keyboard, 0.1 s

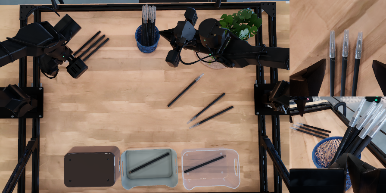R 54 727 244, -85 40 36, 39 0 92, 0. L -280 809 182, 0 100 1, -68 0 74, 57. Camera 859, -1 100 4, 100 1 0

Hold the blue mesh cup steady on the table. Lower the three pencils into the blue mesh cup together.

L> d1 w2 z6
